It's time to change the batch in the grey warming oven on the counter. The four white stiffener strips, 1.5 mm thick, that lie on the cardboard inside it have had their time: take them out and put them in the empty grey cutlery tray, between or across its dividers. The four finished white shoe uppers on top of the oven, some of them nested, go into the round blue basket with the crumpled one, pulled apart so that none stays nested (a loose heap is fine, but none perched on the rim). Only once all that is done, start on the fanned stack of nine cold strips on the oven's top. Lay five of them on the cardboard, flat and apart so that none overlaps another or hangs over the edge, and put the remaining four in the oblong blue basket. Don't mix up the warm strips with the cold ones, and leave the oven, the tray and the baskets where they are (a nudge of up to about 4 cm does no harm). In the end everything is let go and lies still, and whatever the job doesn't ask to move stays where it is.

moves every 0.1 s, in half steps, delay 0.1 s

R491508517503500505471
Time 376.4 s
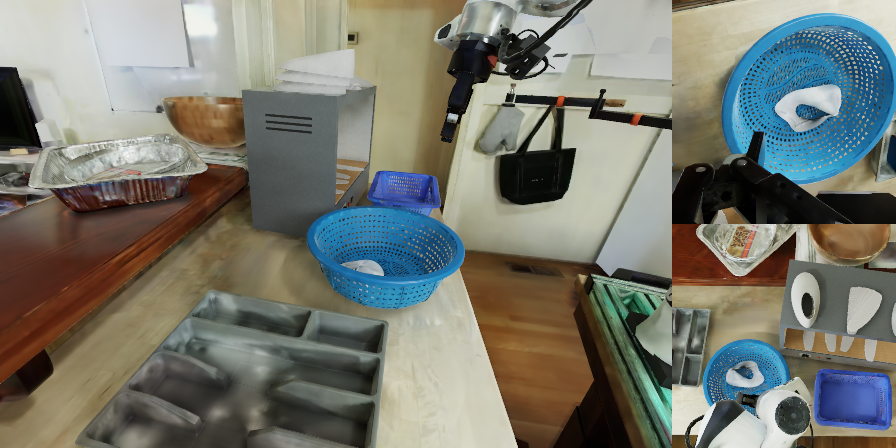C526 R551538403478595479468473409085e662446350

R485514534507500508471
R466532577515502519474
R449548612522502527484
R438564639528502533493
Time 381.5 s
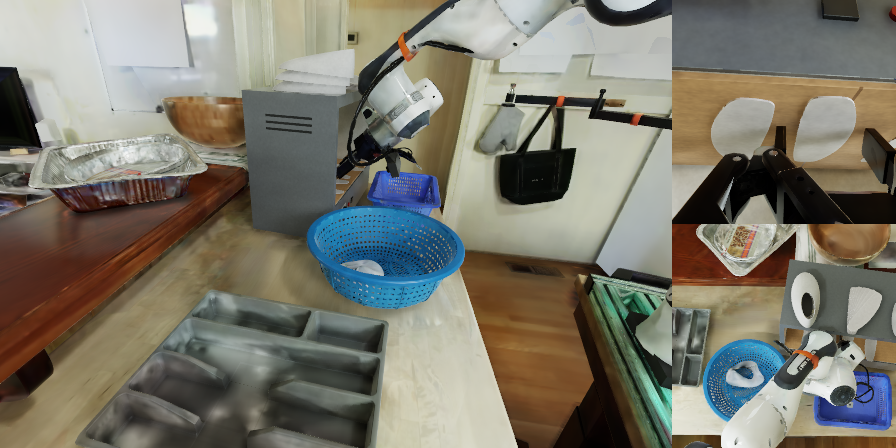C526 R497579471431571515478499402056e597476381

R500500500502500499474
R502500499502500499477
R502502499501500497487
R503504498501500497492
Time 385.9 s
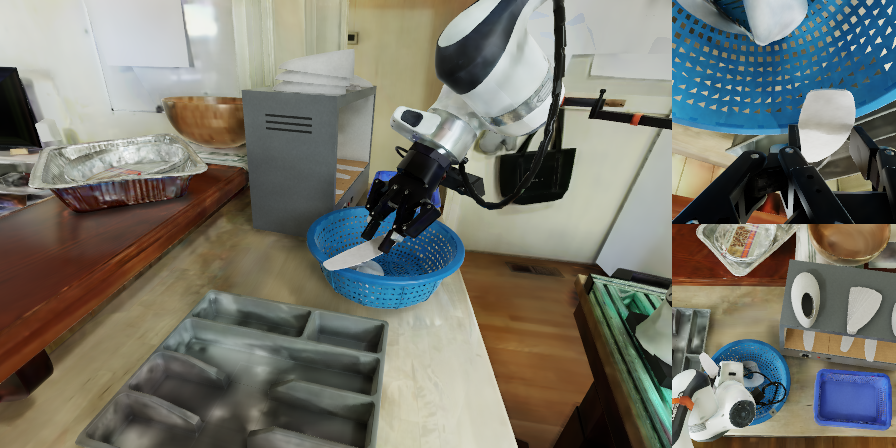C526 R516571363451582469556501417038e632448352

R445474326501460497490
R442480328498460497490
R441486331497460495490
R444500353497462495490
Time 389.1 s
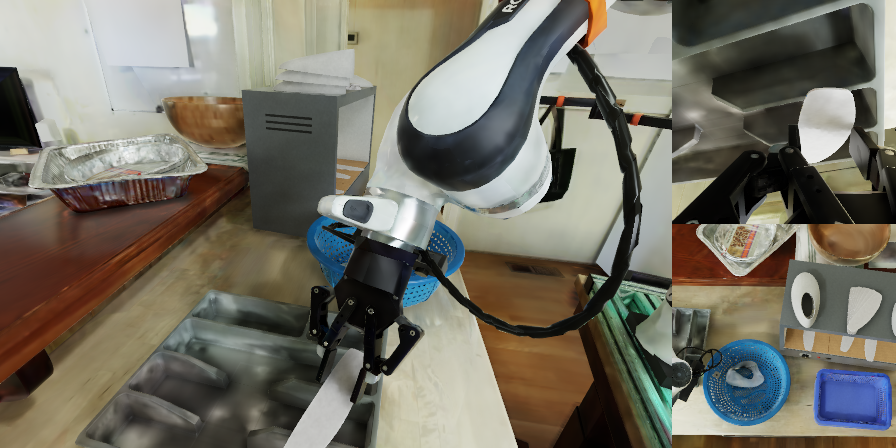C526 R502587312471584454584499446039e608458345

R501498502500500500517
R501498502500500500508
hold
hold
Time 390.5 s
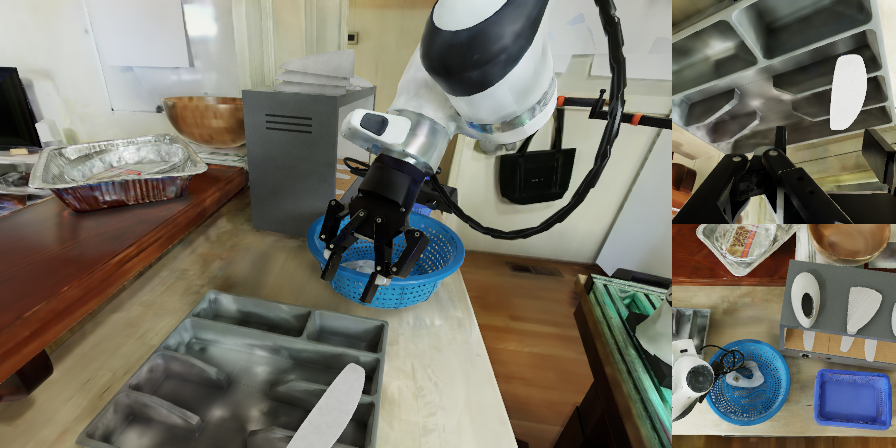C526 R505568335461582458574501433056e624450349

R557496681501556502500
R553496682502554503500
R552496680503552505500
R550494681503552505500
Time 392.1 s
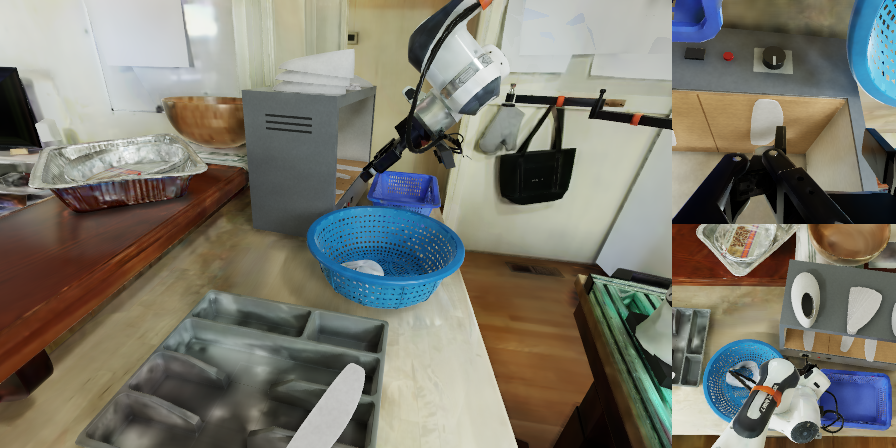C526 R516565437432572510482496402056e622453365

R393552579509524500500
R406550561508518498500
R414548551508512498500
R430544540505510497500
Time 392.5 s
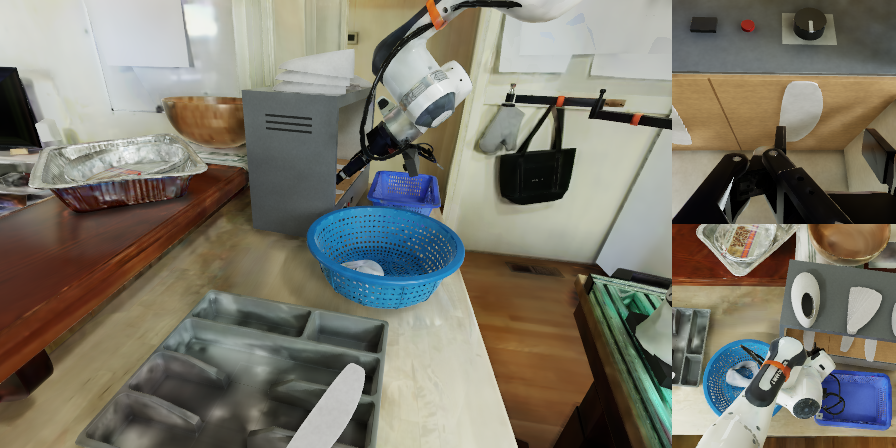C526 R501571447431571516474497404056e608462370

R443542533504510495500
R459538525502510496500
R471536519502510496500
R482530513502508496500
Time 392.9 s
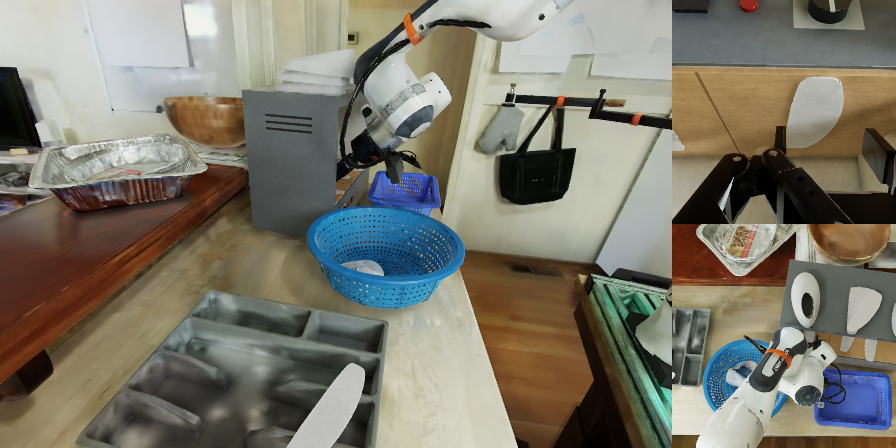C526 R494576450431570517473498404056e601468373

R488524511502508496500
R493516508504508495500
R495510507504508495500
R497508506504508495500
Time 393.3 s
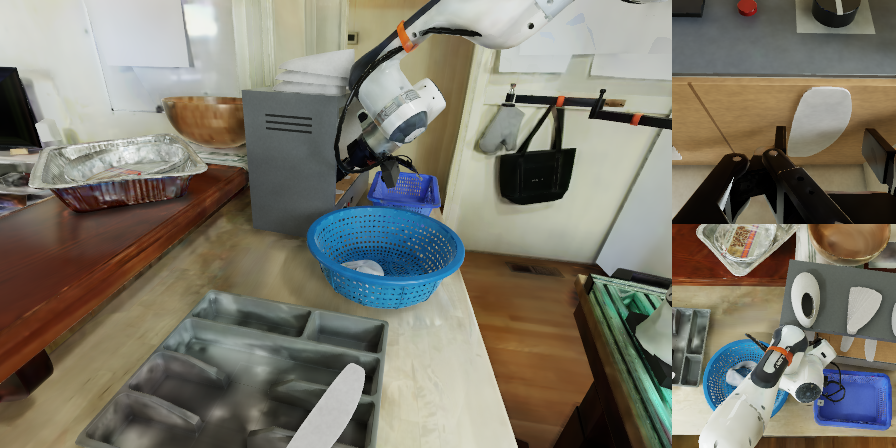C526 R492578451431570518473497404056e599471374

R498508505502506496500
R498508504502506496500
R499508503502506496500
R498506501
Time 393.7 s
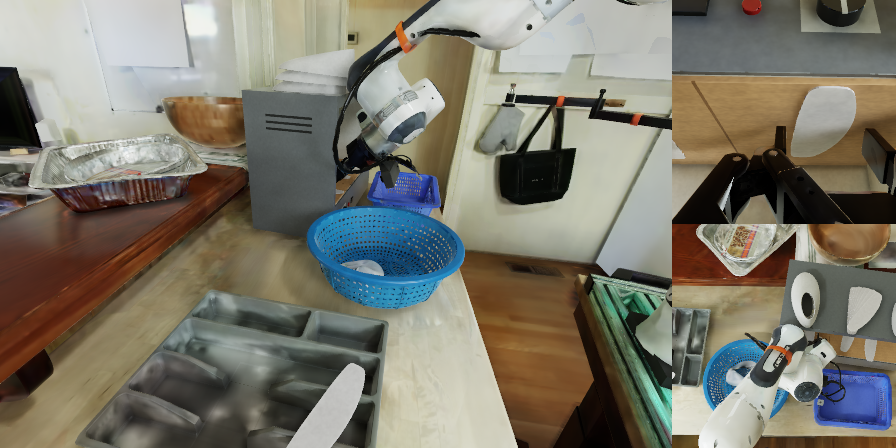C526 R492578452432571519471499404056e598471374

R497504499
hold
hold
hold
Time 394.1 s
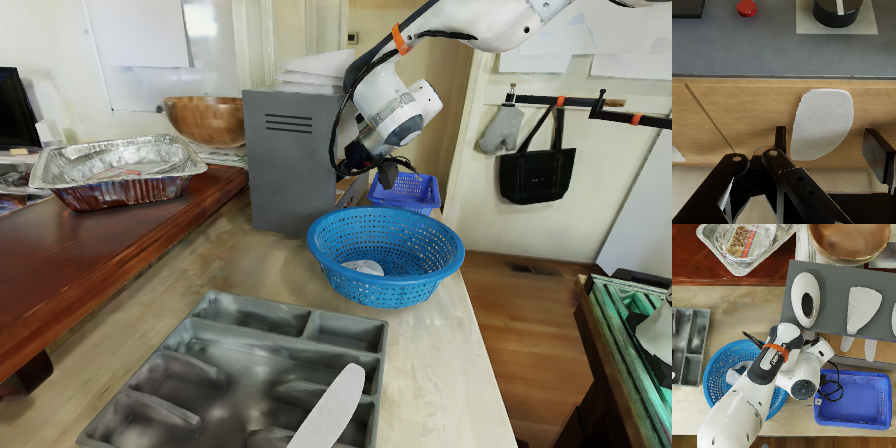C526 R491579452433571521470500405056e597472373

R504500502
hold
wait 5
R502500499500498500474
R501500497500498500475
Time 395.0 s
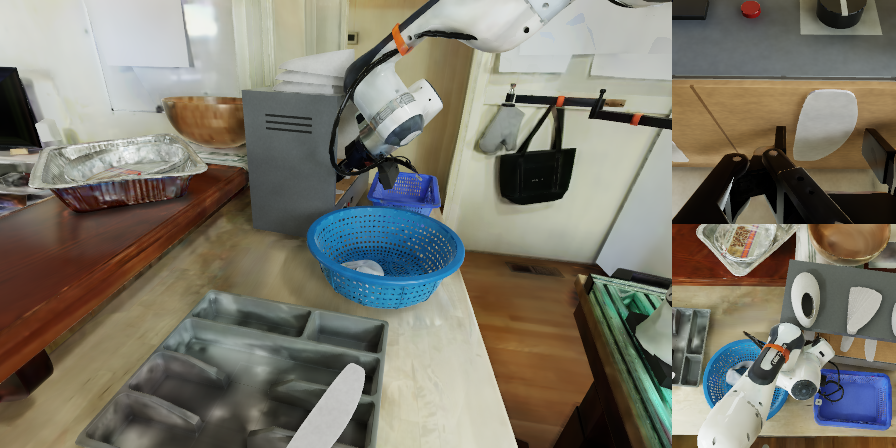C526 R492579452433571521469500405054e597472373

R501500497500498500477
R502504496500498500487
R502504496500498500491
R502504496500498500491
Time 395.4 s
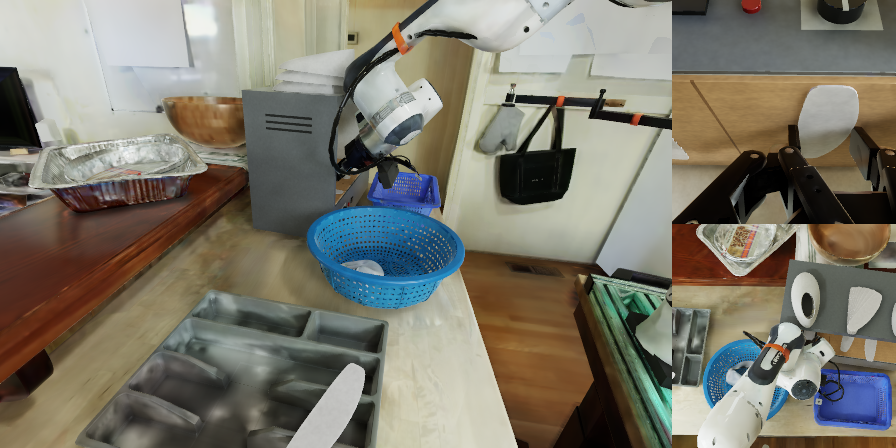C526 R491579452433571521469500405039e597472373

R502504496500498500491
R502504496
R502504496
R502504496
R502504496
R502504496
R502504496
R502504496
R502504496
R502504496
R502504496
R502504496
R502504496
R516490491
R527476487
R574468467499484498490
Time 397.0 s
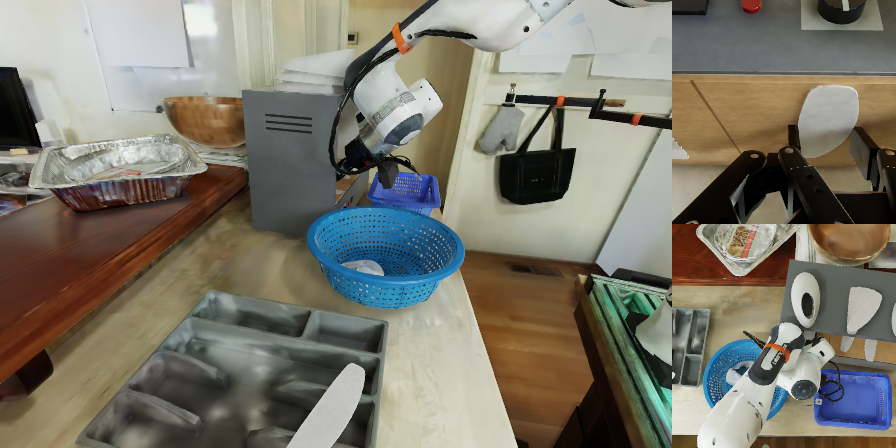C526 R492579452433571522469500405039e598471373

R615460448499472498490
R653452429497460499490
R676444416497456499490
R669438388497448499490
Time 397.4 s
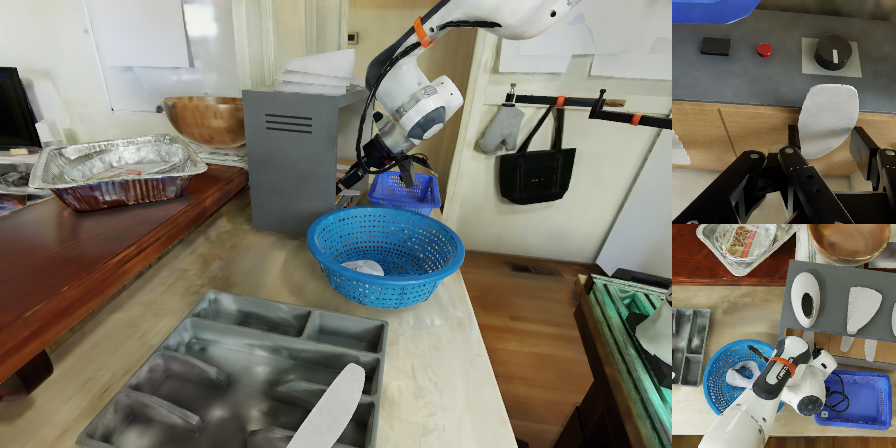C526 R505578448433573514480501402039e606464372

R656438361498444501490
R602444327498442501490
R556452307499442498490
R508462300502446496490
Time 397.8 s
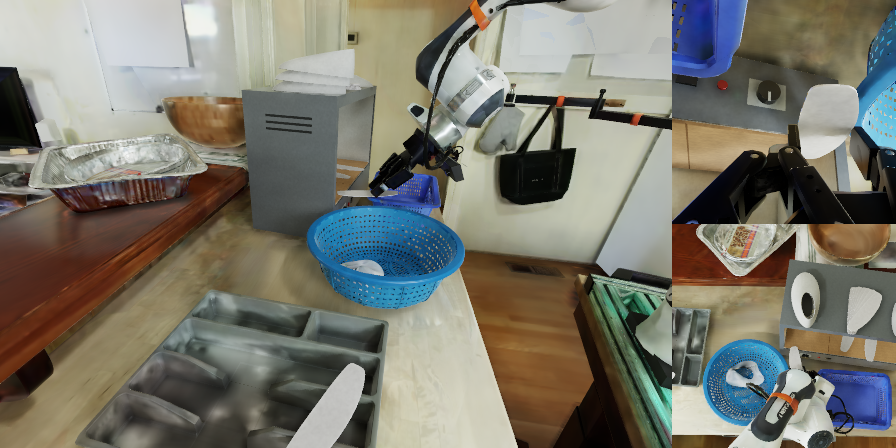C526 R525573432432573495507500400039e623453367

R476470300504448495490
R460476304506450494490
R454480314506452494490
R455480323504456495490
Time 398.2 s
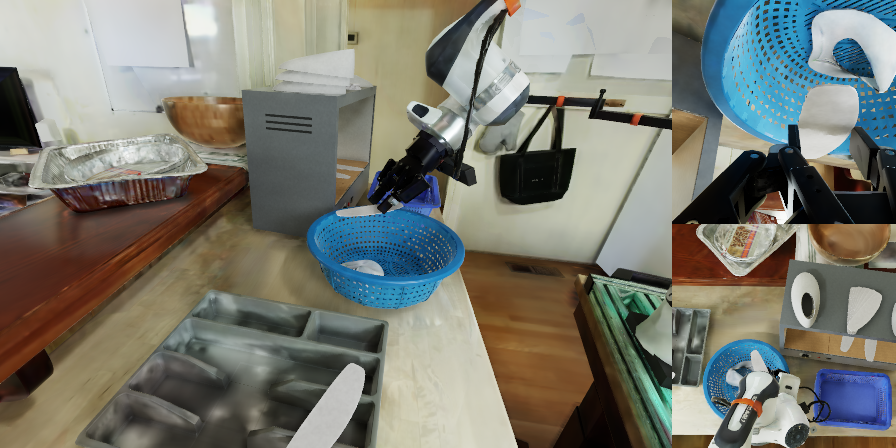C526 R521571402438575478534501406039e630449360

R453480329503458494490
R452480330503458494490
R449478329503458494490
R443476330503460494490
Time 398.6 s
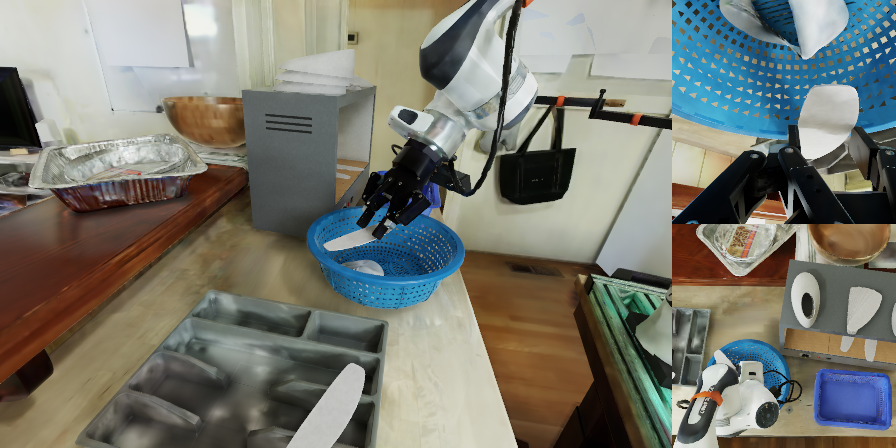C526 R515571375447578466556501417039e629449356

R437476333503460494490
R434482340503460494490
R433490345503462494490
R437506368502464492490
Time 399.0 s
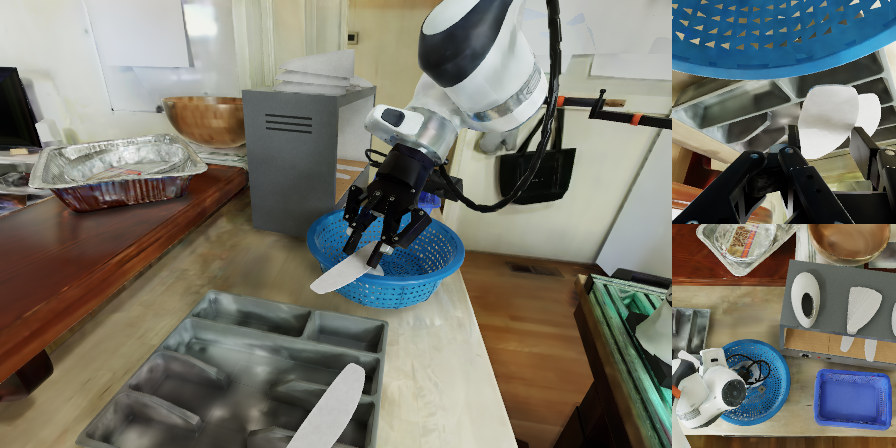C526 R509569348458579456573501432039e626449352

R441520388502466492490
R449538419502478495490
R454552443501490497490
R464566465
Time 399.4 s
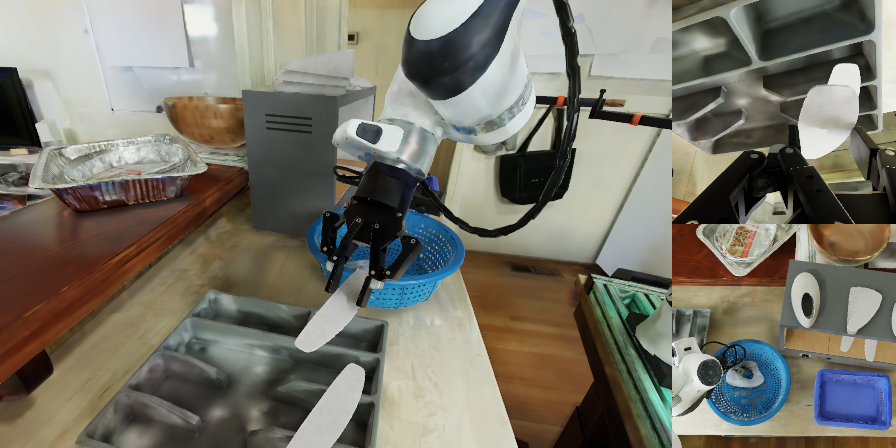C526 R504573331468581451584499445039e619452350

R467572482
R468568493
R469560497
R467538498
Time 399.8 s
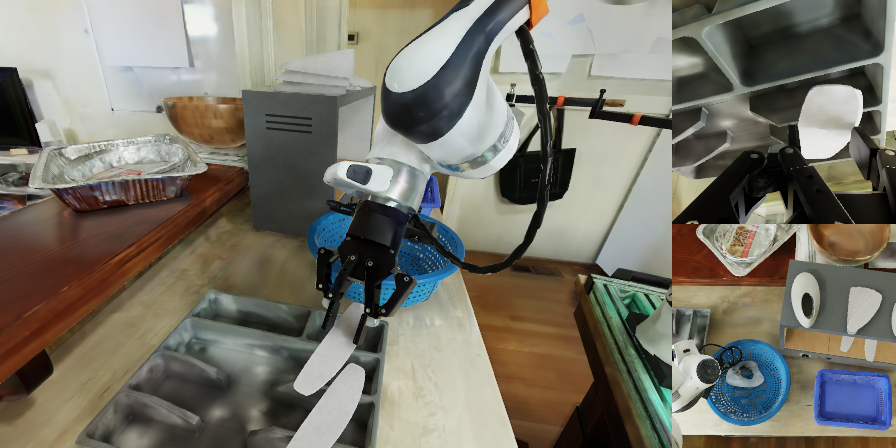C526 R503584328471581449585497447039e611456350

R467520498503502505490
R468502500503502505490
R469492499501502506490
R472490500501504506490
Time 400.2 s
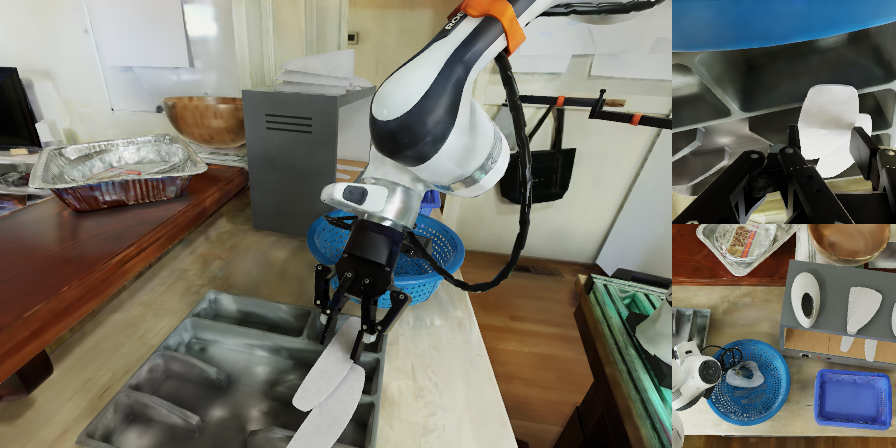C526 R503589327472581449585497447039e607459351

R474490499503504505490
R475490500503502505490
R475490500503502505490
R479492500
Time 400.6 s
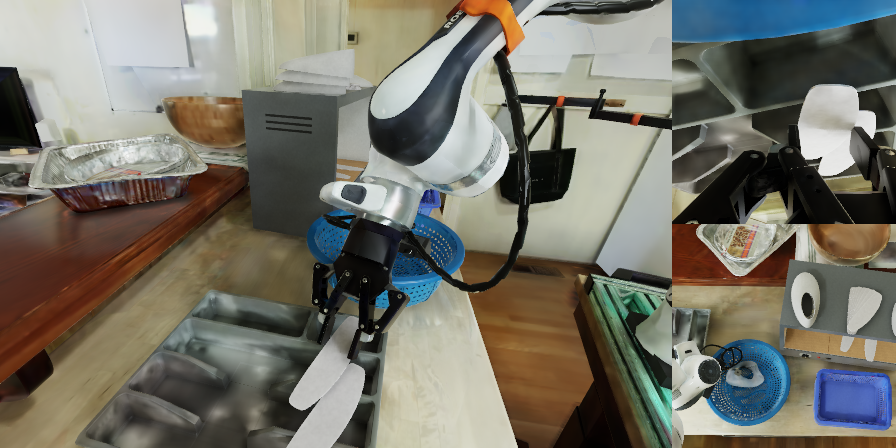C526 R502589327471581450585498447039e607459351

R485496502
R492500502
hold
hold
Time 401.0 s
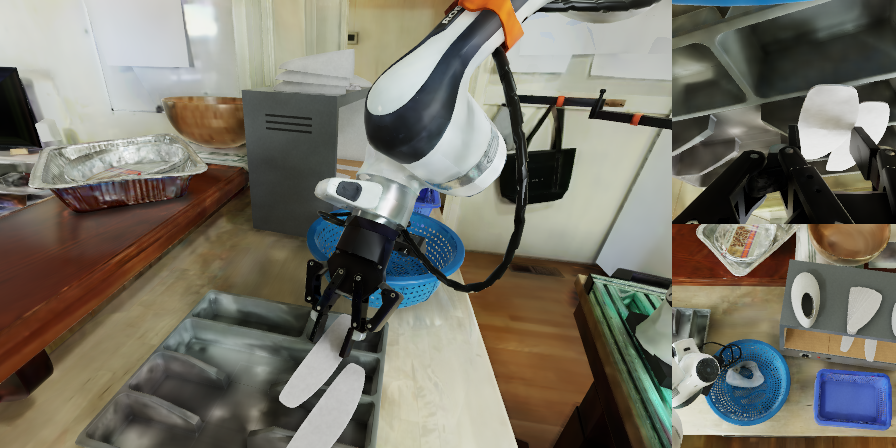C526 R499588327469581451584500446039e606459351

hold
hold
R502498499500500500517
R502498499500500500517
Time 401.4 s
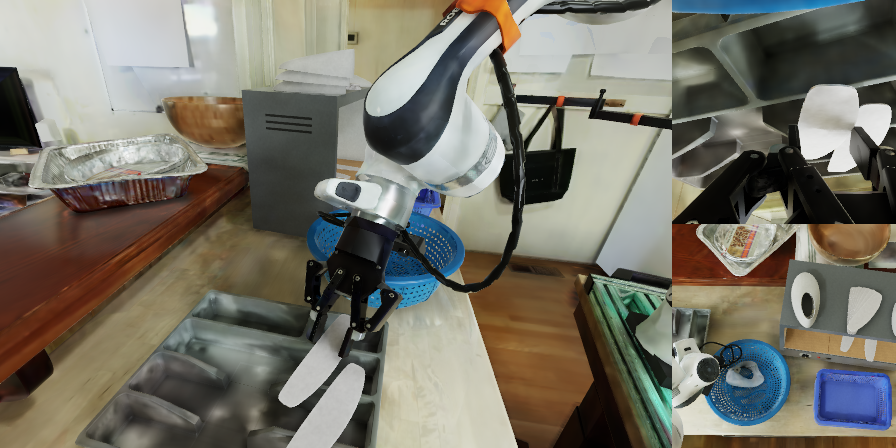C526 R499588328469581451584499446039e606460351

R502498499500500500517
R502498499500500500508
hold
hold
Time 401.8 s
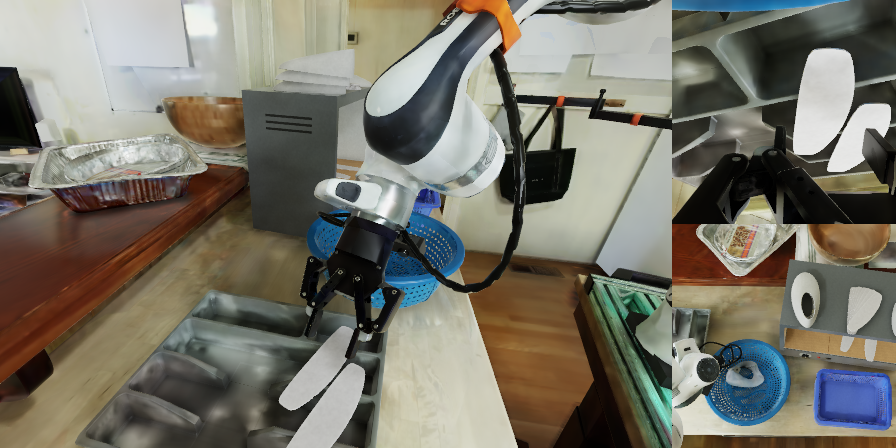C526 R499588327469581450584499446056e606459351

R505478504
R507458508
R516418528
R527384547
R546384584498512497500
R563396616496526498500
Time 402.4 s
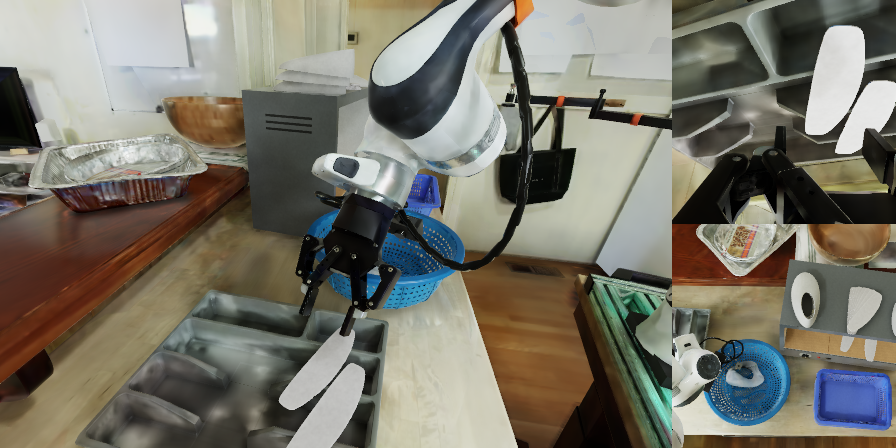C526 R497579332466581452584502445056e611457351

R579434644495534496500
R589464656494538494500
R588482659493540495500
R581490659492542498500
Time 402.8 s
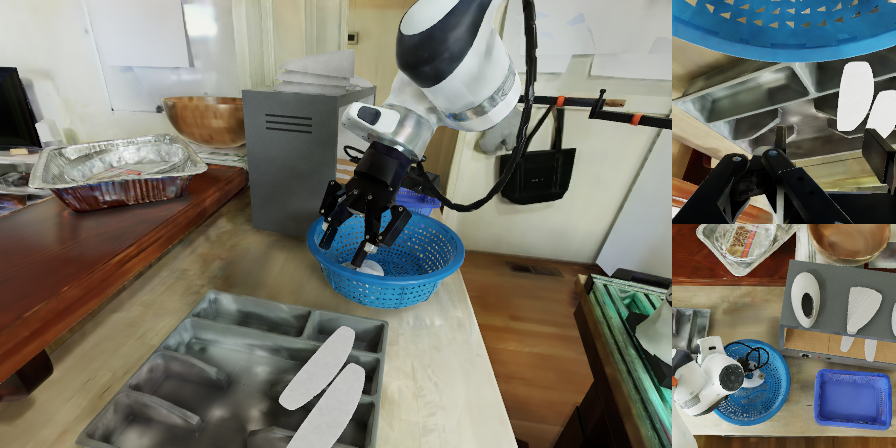C526 R503569355458581459573503431056e622451354

R575490655493540499500
R570488656494540501500
R567488658495540503500
R565488659497540502500
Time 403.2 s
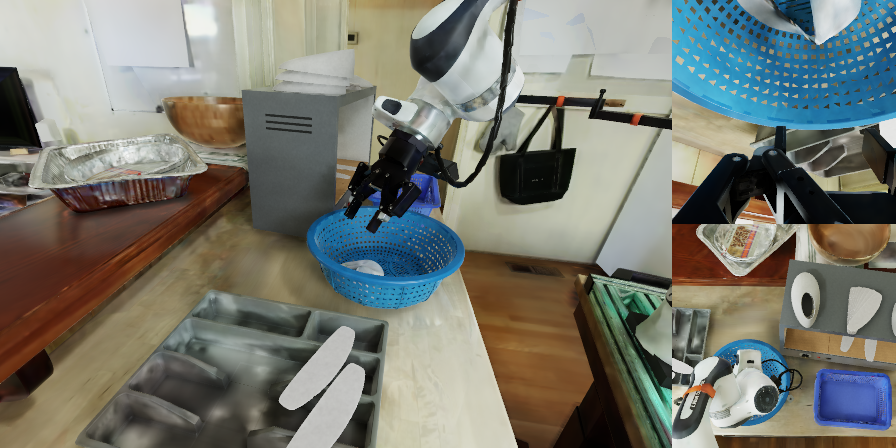C526 R512568382449580468555501416056e628449357

R563490660498540504500
R559490660498540504500
R556490659498540504500
R552490661498540504500
